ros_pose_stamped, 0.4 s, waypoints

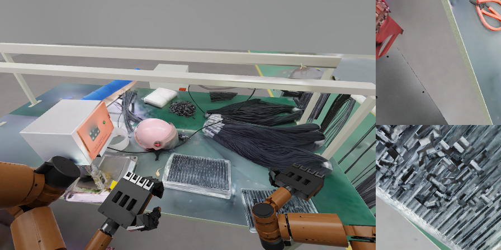R 509 -496 63, 0 -15 -99, 2 99 -15, 23, tips -95 -80 143, -92 -107 142, -60 -115 142, -38 -91 42, -19 -109 35. L 397 115 159, 17 -37 -92, 98 17 11, 41, tips -94 77 146, -98 118 149, -73 135 148, -37 90 43, -19 109 34. Base. Head 0 39. Camera 95 -1 787, 78 0 -63, 0 -100 0
right_pose: {position: {x: 0.5085, y: -0.4961, z: 0.0632}, orientation: {x: 0.012, y: 0.997, z: -0.073, w: 0.000}}
right_gripper: {position: 0.0229}
right_thumb: {thumb_x: -0.0952, thumb_y: -0.0799, thumb_z: 0.1427}
right_index: {index_x: -0.0915, index_y: -0.1066, index_z: 0.1419}
right_middle: {middle_x: -0.0605, middle_y: -0.1150, middle_z: 0.1415}
right_ring: {ring_x: -0.0376, ring_y: -0.0905, ring_z: 0.0416}
right_little: {little_x: -0.0187, little_y: -0.1090, little_z: 0.0349}
left_pose: {position: {x: 0.3971, y: 0.1154, z: 0.1592}, orientation: {x: 0.640, y: 0.740, z: -0.086, w: 0.187}}
left_gripper: {position: 0.0408}
left_thumb: {thumb_x: -0.0944, thumb_y: 0.0766, thumb_z: 0.1464}
left_index: {index_x: -0.0983, index_y: 0.1180, index_z: 0.1488}
left_middle: {middle_x: -0.0734, middle_y: 0.1348, middle_z: 0.1480}
left_ring: {ring_x: -0.0367, ring_y: 0.0904, ring_z: 0.0430}
left_little: {little_x: -0.0185, little_y: 0.1092, little_z: 0.0345}
base: {forward: 0.0000, left: 0.0000, turn_left: 0.000}
head: {pan: 0.000, tilt: 0.685}

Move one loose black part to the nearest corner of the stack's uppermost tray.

right_pose: {position: {x: 0.5144, y: -0.4934, z: 0.0666}, orientation: {x: -0.016, y: 0.997, z: -0.071, w: 0.007}}
right_gripper: {position: 0.0219}
right_thumb: {thumb_x: -0.0950, thumb_y: -0.0797, thumb_z: 0.1429}
right_index: {index_x: -0.0920, index_y: -0.1073, index_z: 0.1423}
right_middle: {middle_x: -0.0603, middle_y: -0.1147, middle_z: 0.1415}
right_ring: {ring_x: -0.0376, ring_y: -0.0906, ring_z: 0.0418}
right_little: {little_x: -0.0187, little_y: -0.1090, little_z: 0.0350}
left_pose: {position: {x: 0.3973, y: 0.1156, z: 0.1590}, orientation: {x: 0.640, y: 0.741, z: -0.086, w: 0.186}}
left_gripper: {position: 0.0398}
left_thumb: {thumb_x: -0.0946, thumb_y: 0.0765, thumb_z: 0.1464}
left_index: {index_x: -0.0985, index_y: 0.1182, index_z: 0.1487}
left_middle: {middle_x: -0.0733, middle_y: 0.1347, middle_z: 0.1480}
left_ring: {ring_x: -0.0367, ring_y: 0.0905, ring_z: 0.0433}
left_little: {little_x: -0.0184, little_y: 0.1092, little_z: 0.0349}
base: {forward: 0.0000, left: 0.0000, turn_left: 0.001}
